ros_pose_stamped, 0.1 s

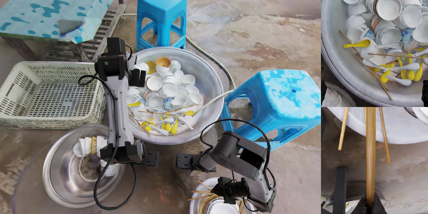R -128 -228 283, -13 49 -86, -99 -1 14, 4. L 277 194 568, 48 -1 -88, 0 -100 2, 94. Camera -115 41 1101, 45 2 -89, 8 -100 2
right_pose: {position: {x: -0.1282, y: -0.2278, z: 0.2829}, orientation: {x: -0.671, y: 0.693, z: 0.229, w: 0.131}}
right_gripper: {position: 0.0040}
left_pose: {position: {x: 0.2766, y: 0.1937, z: 0.5683}, orientation: {x: 0.969, y: 0.004, z: 0.248, w: 0.008}}
left_gripper: {position: 0.0940}

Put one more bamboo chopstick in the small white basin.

right_pose: {position: {x: -0.1371, y: -0.2330, z: 0.2454}, orientation: {x: -0.652, y: 0.716, z: 0.220, w: 0.116}}
right_gripper: {position: 0.0000}
left_pose: {position: {x: 0.2764, y: 0.1936, z: 0.5683}, orientation: {x: 0.969, y: 0.004, z: 0.248, w: 0.008}}
